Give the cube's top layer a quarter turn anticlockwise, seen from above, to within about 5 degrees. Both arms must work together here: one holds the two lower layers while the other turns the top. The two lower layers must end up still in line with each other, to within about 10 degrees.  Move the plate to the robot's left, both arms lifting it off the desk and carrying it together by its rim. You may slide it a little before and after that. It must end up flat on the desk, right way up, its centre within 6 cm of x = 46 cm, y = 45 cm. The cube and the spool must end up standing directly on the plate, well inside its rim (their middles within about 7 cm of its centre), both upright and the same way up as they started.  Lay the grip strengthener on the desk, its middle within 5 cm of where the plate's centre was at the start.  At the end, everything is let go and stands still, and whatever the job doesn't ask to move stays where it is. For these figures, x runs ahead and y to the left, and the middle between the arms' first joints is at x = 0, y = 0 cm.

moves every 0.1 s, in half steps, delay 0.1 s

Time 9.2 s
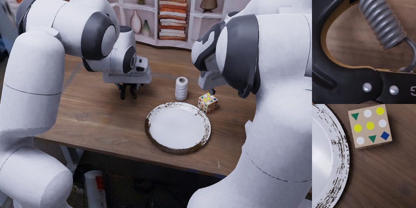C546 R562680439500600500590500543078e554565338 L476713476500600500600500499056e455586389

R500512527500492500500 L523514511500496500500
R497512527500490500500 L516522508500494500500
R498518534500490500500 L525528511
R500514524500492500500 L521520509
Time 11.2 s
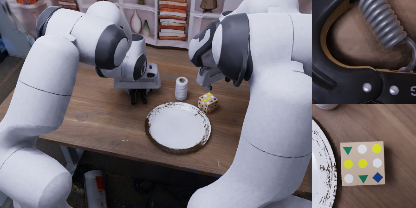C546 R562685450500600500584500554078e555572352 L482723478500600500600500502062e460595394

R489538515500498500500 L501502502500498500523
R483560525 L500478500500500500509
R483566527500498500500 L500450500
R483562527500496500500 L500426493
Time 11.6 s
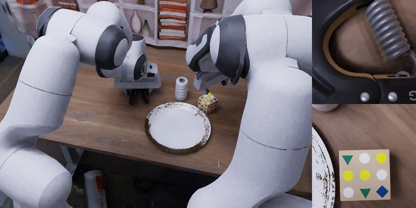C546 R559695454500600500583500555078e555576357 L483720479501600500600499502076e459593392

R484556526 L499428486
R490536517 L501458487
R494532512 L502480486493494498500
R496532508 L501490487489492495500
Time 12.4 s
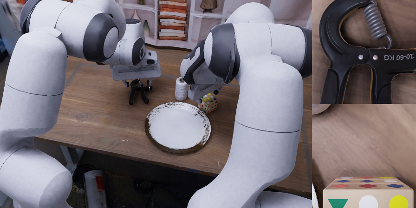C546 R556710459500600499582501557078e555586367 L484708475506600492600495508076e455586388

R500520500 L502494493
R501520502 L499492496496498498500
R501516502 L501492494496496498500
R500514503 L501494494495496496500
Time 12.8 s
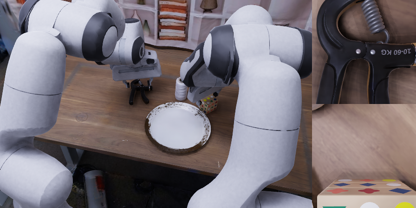C546 R556713458500600499582501557078e555588369 L484708474508599490599493510076e455586388

R500516503 L502494496
R500510503 L500494497
R501504502 L500494497
L499496498
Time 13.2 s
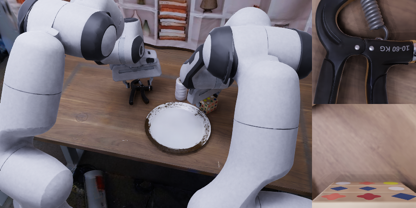C546 R556715459500600499582501557078e555589369 L484707474509599489599492511076e454586388

L498496497
hold
hold
R500502500502500499494
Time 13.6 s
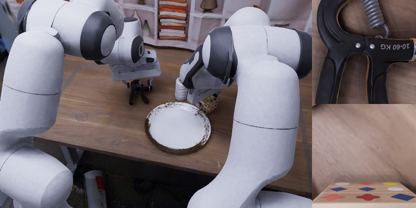C546 R556715459500600499582500557078e555589369 L484707474509599488599492511076e454585388

R500502500502500499494
R499502498500500500489
R500500500500500500489
R501498502501500502489
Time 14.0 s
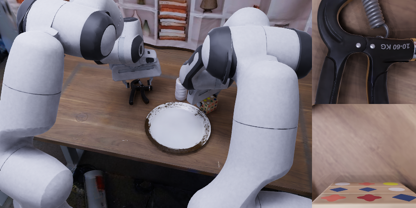C546 R556715459501600500582500557056e554589369 L484707474509599488599492511076e454585388

R500500500500500500489
R500500500500500500494
R499500498500500500494
R499478498500510500494 L506494488491494494500
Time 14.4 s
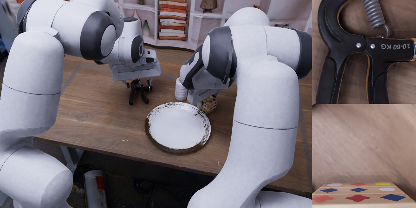C546 R556715459500600500582500557056e554588369 L484707474509599488599492511076e454585388

R499456498500520500504 L511490477481488487500
R493436490500530500500 L515482469473484480500
R486434481500534500500 L513482471472482478500
R475448466500534500500 L517482465472482478500
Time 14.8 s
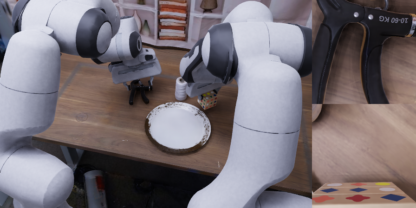C546 R554705457500600500592500539056e553582364 L486704467521594473596485524076e451584388

R469458458500536500500 L520482466472482478500
R465470452500534500500 L520482466472480478500
R462478448500530500500 L518482467472480478500
R461484447500530500500 L516482468472480478500
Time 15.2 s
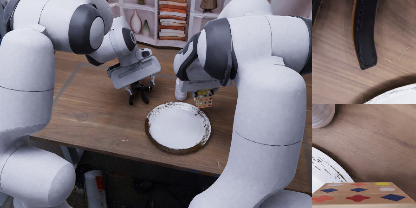C546 R547698448500600500599500515056e549575355 L490700460539582459588478542076e447584389

R461484447500530500500 L517480465472482478500
R460482448502528499500 L517480465472482478500
R460482448502528499500 L517480465472480478500
R461484447500530500500 L518482467472480478500
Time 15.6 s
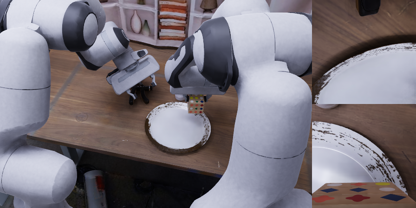C546 R538695437500600500600500494056e546570347 L493696452557565450578477558076e443584390

R462484448500530500500 L515480467472480478500
R463484450502530499500 L516480468472480478500
R460484448502528499500 L516480468472480478500
R465486452502526499500 L518480467472480478500
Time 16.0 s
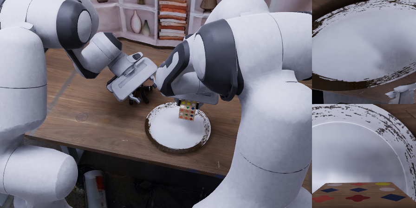C546 R530692427500600500596500472056e544565339 L496692445572544447565481573076e439583391

R469486458500524500500 L516480468473480480500
R485492479500512500500 L516480468473480480500
R495496494 L515480469473480480500
L509488481485486486500
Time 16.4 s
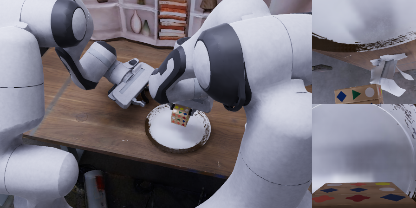C546 R526690422500600500593500462056e544563334 L500688438584522451552489585076e437583391

L507492485487490489500
L511486487487490489500
L510488483486488488500
L506494488489490491500
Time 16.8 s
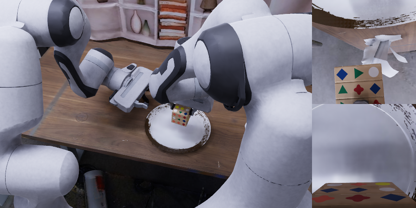C546 R526690422500600500593500462056e544563334 L501686434589511455545494589076e435583391

L504492492491492491500
L505492494491492491500
L506492491490492493500
L506494488490492493500
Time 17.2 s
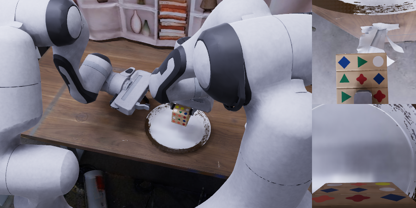C546 R526690422500600500593500462056e544563334 L502685432591503459541499591076e434583391

L505494496494494495500
L503496500
L500498503
hold
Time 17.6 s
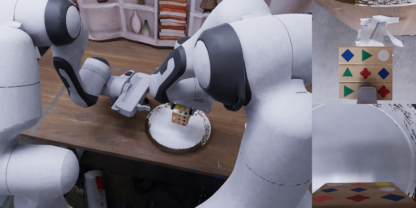C546 R526690422500600500593500462056e544563334 L503684431592500461539501592076e434583391

hold
hold
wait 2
L518516494
L535530487
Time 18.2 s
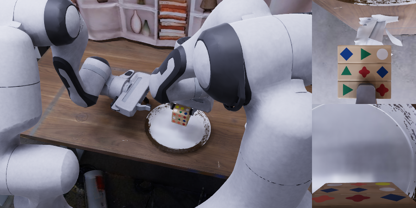C546 R526690422500600500593500462056e544563334 L503684431592500462538500592076e434584392

L554542478
L555542480
L532524489
L529514492
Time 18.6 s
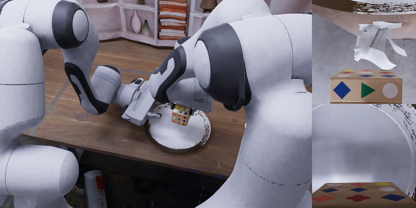C546 R526690422500600500593500462056e544563334 L513692426592500461539501592076e438587394

L529510492
L538514485
L529514489
L519506496
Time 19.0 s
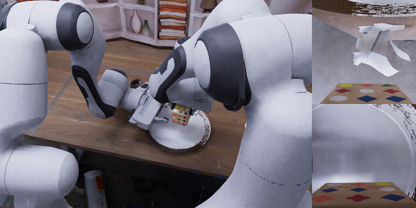C546 R526690422500600500593500462056e544563334 L519694424592500462538501592076e440589395

L516500498
L518502494
L517504493
L514504495
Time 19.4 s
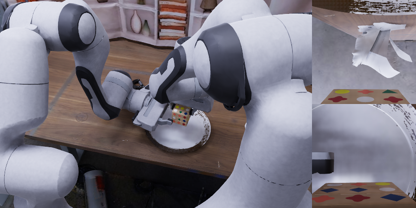C546 R526690422500600500593500462056e544563334 L522694423592500462538500592076e442589395

L514502495
L514502495
L510502497
L504502499
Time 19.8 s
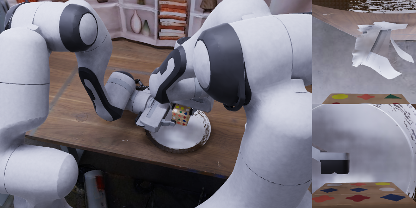C546 R526690422500600500593500462056e544563334 L525694422592500462538500592076e443589395

hold
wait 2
L501502502500500500494
L501502502500500500494
L500502500500500500489
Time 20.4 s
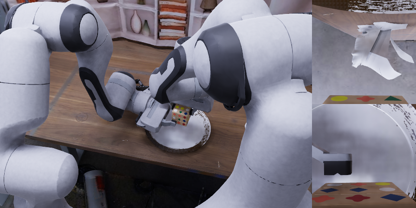C546 R526690422500600500593500462056e544563334 L525694422592500462538500592066e443589395

L500500500500500500489
L500500500500500500489
L500498500500500500489
L500498500500500500494
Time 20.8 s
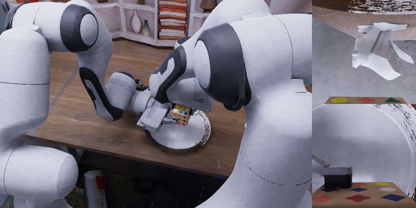C546 R526690422500600500593500462056e544563334 L525695422592500462538500592056e443589395

L500498500500500500494
R499500498500482500500 L500498500500500500494
R499500498500464500500 L500498500500500500504
R499502498500448500500
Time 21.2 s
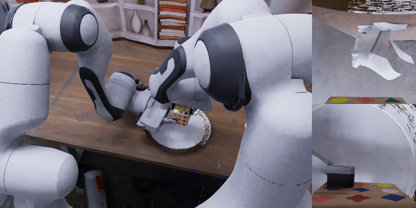C546 R526690422500600500597500475056e544563334 L525694422592500462538500592056e443589395

R500502497500436500500
R502502499500430500500
R502502499500428500500
R502502499500426500500
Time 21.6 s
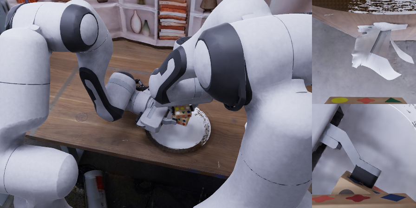C546 R526690422500600500597499526056e544563334 L525694422592500462538501592056e443589395

R502502499498426501500
R502502499498428501500
R502502499498428501500
R503502498500436500500
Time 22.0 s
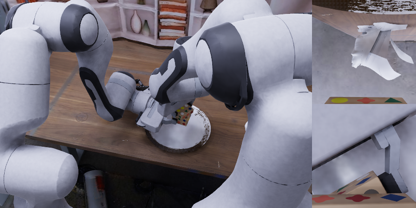C546 R526690422500600500564500577056e545563334 L525694422592500462538501592056e443589395

R503502498500444500500
R503502498500456500500
R503502498498468501500
R503502498498486501500
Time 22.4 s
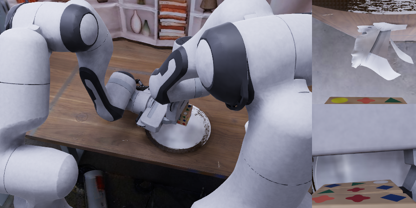C546 R526690422501600500539500592056e545563334 L525694422592500462538501592056e443589395

hold
hold
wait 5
L500502500500500500523
L500502500500500500523
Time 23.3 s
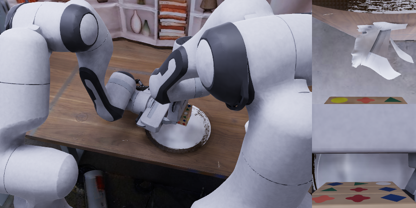C546 R526690422500600500538500592056e545563334 L525694422592499462538499592061e443589395

L478504511497500502516
L455504523
L434500528
L431500528
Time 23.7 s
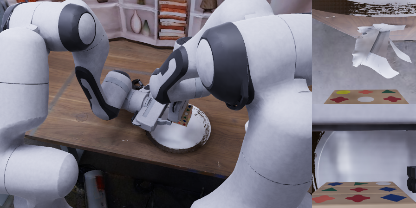C546 R526690422500600499538500592056e545564335 L517694425592499462538500592075e440589396

R500520503 L439498518502500503500
R498542504 L441496511506502505500
R496566505 L456496500518504511500
R496568505 L470498497529506516500
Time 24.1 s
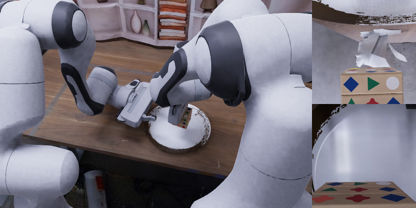C546 R526697422500600499538501592056e545565339 L504694428592505461540495592075e436587394

R498538504 L492500496519504513500
R500530503 L495500496513502511500
R501530502 L489506498514502509500
R501540502 L484504499515502511500
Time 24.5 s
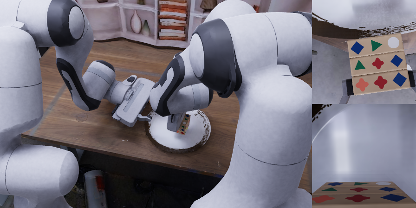C546 R526705422500600499538501592056e544569346 L502694427590518460543485589075e436582390

R500532503 L493498498510502507500
R500518503 L497502500506500505500
R498516501 L497504500505500504500
R501520502 L496502501506500505500
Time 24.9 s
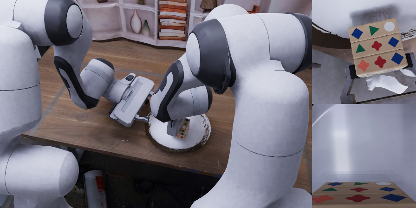C546 R525710422500600499538501592056e543572351 L501693426589523460544481588075e436579387

R501518502 L497500500505500506500
R501514502 L497502500504500505500
R498514501 L497502500502500503500
R498514501 L497502502502500503500
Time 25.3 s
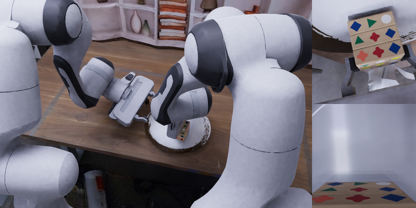C546 R525714422500600499538501592056e543573353 L500693426588526460545479587075e437578386

R501510502
hold
hold
hold
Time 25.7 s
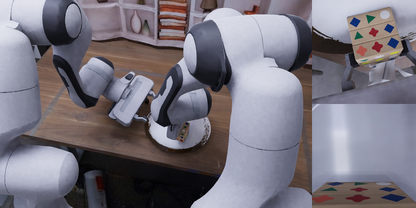C546 R526715422500600499539501592056e543574354 L500693426588527461545479587075e437578385

hold
hold
R500500500500500500523
R500500500500500500523
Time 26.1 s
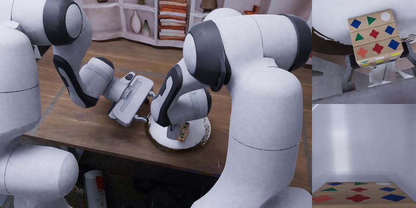C546 R526715422500600500538500592061e543574354 L500693426588527461545479587075e437577385

R500482500500500500517 L495502496511502505500
R500462500 L489502495519504509500
R503446510500506500500 L482500489525506514500
R503446518500512500500 L478500486529506516500
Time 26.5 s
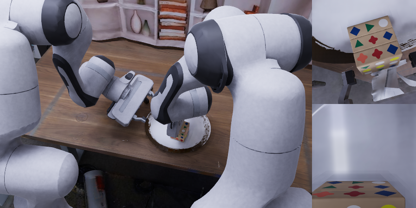C546 R526709424500600500540500592079e543572351 L498694426585536462549472582075e437575381

R505466531500522500500 L477504485530506518500
R504480536498528501500 L478502484532506516500
R506482545498530501500 L478504486532506516500
R504478549498530501500 L476504488530506518500
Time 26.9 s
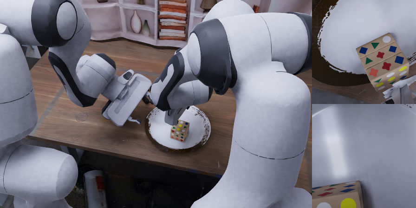C546 R527702433500600501559500581079e543571350 L493694423577557471557459571075e438568371

R505472551499528498500 L478504486530506518500
R505472551497524500500 L479502488532506516500
R505474551498522501500 L481502487532506516500
R508474551498522501500 L481502487532506516500
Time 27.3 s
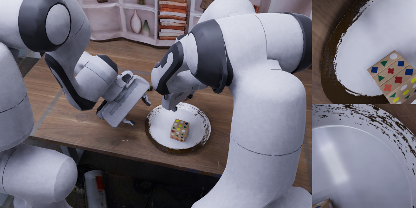C546 R528697442500600500572500570079e543573352 L489695422569570481565452559075e438565363

R507474550500526500500 L479502488532506516500
R505472551500528500500 L479502488532506516500
R505472551498528501500 L478504486531506515500
R505474548497528500500 L481504487529506516500
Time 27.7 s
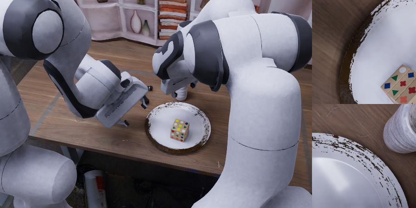C546 R530692453500600501584500554079e543575355 L485695420559580495574448544075e438562356

R502484530497516500500 L487502492517504510500
R499486523498512501500 L491500494516502508500
R502486523500516500500 L489500498518504507500
R506482528500516500500 L487502492517502510500
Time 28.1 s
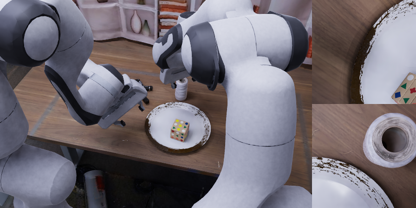C546 R531689459500600501591499542079e542577357 L482695419553585506578448535075e439561352

R501488522498512501500 L493500490512502506500
R498492514498508501500 L493500498511502505500
R501492514498508501500 L495502496508502504500
R501490512498508501500 L495502496506502505500
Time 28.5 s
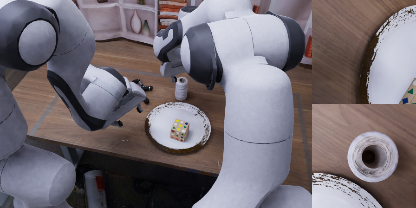C546 R532687463500600500594500535079e542578359 L480695418550586511581449530075e439560350

R499492513500506500500 L496500495507502502500
R501492512500506500500 L495500496507502502500
R500492510498508501500 L495500496507502502500
R499494506
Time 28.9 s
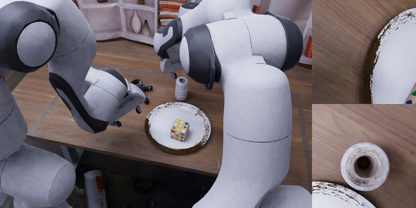C546 R532685466500600500595500530079e542579360 L479695418548587515582450527075e439560349

R498496501
hold
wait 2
R494516512
R490534527
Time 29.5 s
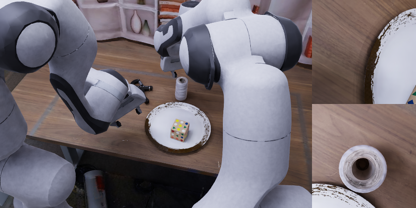C546 R531687467500600500595500530079e541582363 L479695418548587515582450526075e439560349

R488554541
R488556541
R492530523
R497526512
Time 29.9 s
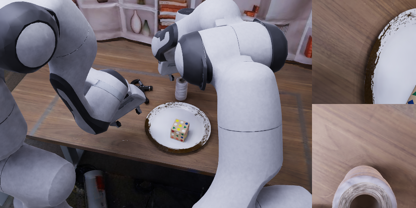C546 R529696473500600499595500530079e540589369 L479695418548587515582450526075e439560349

R499530506
R499540508
R496530508
R496516505
